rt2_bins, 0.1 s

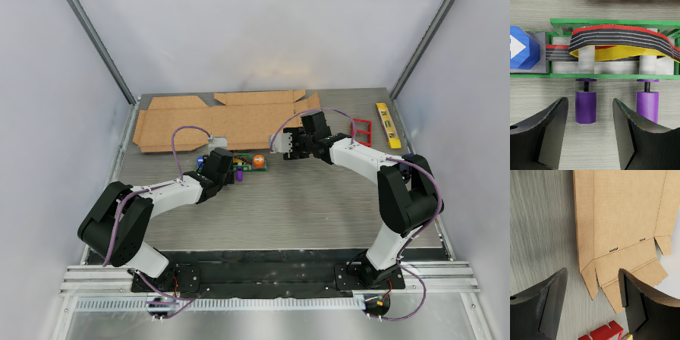R 439 -113 93, 56 44 -71, 78 3 63, 54. L 344 150 45, 75 -1 -66, 1 -100 1, 48. Camera -112 24 853, 50 1 -87, -1 -100 -2

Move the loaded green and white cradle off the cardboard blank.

0 128 128 128 128 128 128 111 128 128 134 128 128 128 124
